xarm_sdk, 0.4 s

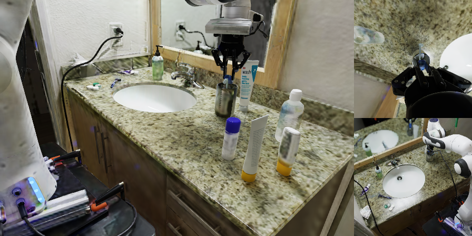R 647 -161 150, 0 -2 -100, -27 96 -2, 25. Camera -89 -585 377, 67 60 -43, 68 -74 2
arm.set_servo_cartesian([647.4, -161.4, 150.1, -178.8, -0.3, -164.2])
arm.set_gripper_position(242)

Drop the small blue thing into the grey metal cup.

arm.set_servo_cartesian([647.4, -159.9, 138.3, -179.3, 0.3, -160.8])
arm.set_gripper_position(0)
